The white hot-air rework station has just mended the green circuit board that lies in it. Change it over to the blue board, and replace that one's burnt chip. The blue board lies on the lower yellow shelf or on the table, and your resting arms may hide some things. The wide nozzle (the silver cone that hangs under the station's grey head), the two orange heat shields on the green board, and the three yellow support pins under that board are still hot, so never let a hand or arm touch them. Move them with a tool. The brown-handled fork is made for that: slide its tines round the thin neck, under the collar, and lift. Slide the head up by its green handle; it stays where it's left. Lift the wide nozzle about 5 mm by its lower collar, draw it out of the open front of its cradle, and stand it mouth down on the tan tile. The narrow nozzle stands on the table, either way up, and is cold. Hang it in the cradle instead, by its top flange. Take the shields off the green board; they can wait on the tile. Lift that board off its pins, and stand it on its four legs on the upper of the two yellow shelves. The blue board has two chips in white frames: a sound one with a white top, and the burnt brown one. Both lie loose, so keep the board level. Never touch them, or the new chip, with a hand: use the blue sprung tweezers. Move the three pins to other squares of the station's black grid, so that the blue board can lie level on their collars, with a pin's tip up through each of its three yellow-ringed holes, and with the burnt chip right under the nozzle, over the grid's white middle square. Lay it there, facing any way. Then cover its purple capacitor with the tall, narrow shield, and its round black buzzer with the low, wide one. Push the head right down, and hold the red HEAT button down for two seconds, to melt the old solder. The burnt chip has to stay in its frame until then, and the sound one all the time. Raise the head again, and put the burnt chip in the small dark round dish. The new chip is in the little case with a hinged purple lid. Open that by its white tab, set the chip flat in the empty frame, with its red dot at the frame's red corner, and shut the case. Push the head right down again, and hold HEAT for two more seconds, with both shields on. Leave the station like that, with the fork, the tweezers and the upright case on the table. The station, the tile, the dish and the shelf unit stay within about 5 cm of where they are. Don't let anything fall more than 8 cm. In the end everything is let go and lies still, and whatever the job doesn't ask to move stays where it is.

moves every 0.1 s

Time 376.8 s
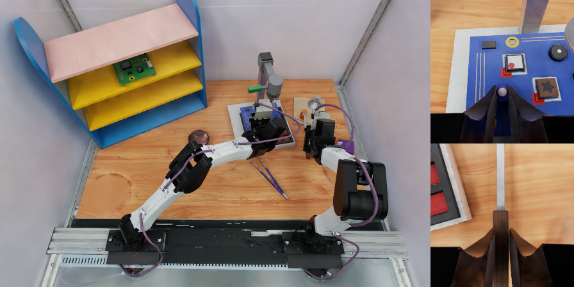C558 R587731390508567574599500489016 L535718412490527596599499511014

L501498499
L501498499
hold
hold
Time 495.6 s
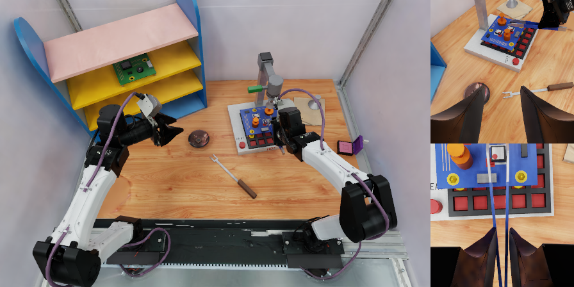C558 R552710386492567574599499512016 L468663368582517555556499417042

R506495465496500499500
R506496454496501500500
R498499449500493502500
R491510446501486502500
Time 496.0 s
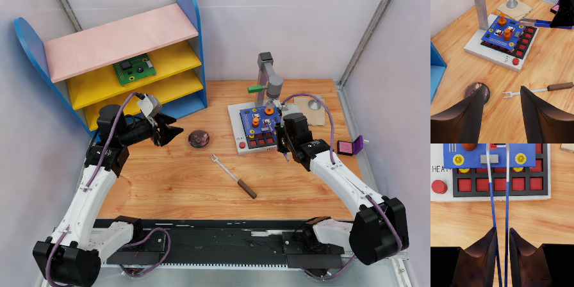C558 R553705378490566575599499514016 L468663368582517555556499417042

R485521456504476504500
R479525467508468505500
R475529473511463506500
R473528476513460507500
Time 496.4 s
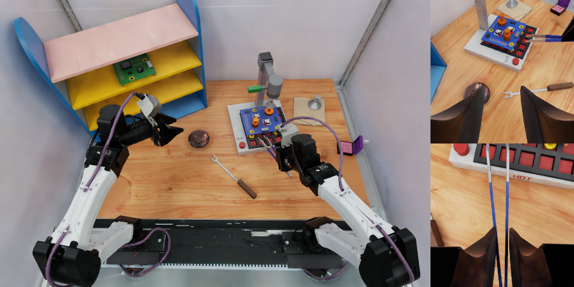C558 R550712364471562573593502536016 L468663368582517555556499417042

R475526478515462507500
R475524479516463507500
R480530485513471505500
R485536489509479503500
